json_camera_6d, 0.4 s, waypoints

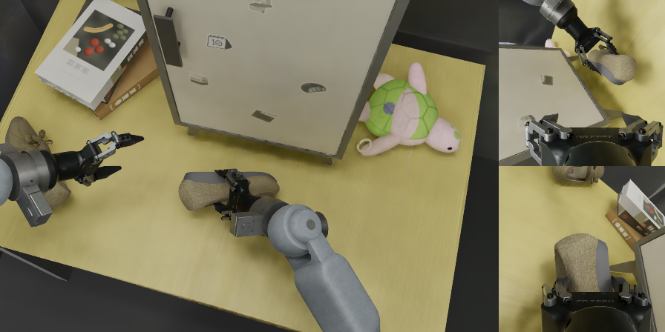R -77 46 1232, -55 -26 80, 10 -96 -25, 69. L -225 -24 1054, 67 -17 72, -56 53 64, 102. Camera 1283, 0 -35 -94
{"right": {"position": [-0.077, 0.046, 1.232], "rotation": [-0.832, 0.054, -0.553, 0.101, -0.964, -0.246], "gripper": 0.069}, "left": {"position": [-0.225, -0.024, 1.054], "rotation": [0.493, 0.830, -0.261, -0.557, 0.532, 0.638], "gripper": 0.102}}

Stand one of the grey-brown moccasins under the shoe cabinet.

{"right": {"position": [-0.086, 0.026, 1.185], "rotation": [-0.651, -0.147, -0.745, 0.193, -0.981, 0.025], "gripper": 0.028}, "left": {"position": [-0.197, -0.014, 1.058], "rotation": [0.334, 0.936, -0.111, -0.710, 0.328, 0.623], "gripper": 0.102}}
